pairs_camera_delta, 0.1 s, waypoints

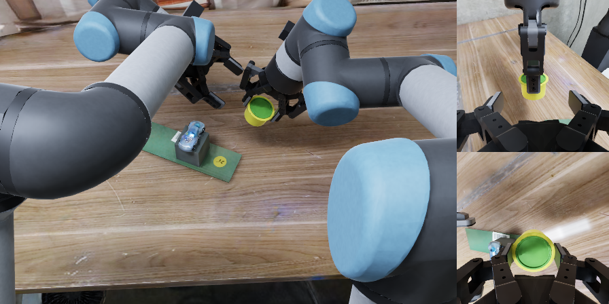R 66 -88 1102, -32 42 85, 86 50 7, 52. L 3 -124 1091, 77 58 26, -39 76 -52, 85. Camera 1009, 0 -57 -82

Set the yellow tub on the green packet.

R: position x=+0 y=+0 z=+1 rotation rx=+0.0 ry=+0.3 rz=-0.2 grip=-40 | L: position x=+43 y=+27 z=+15 rotation rx=-0.2 ry=-0.3 rz=+0.2 grip=+1
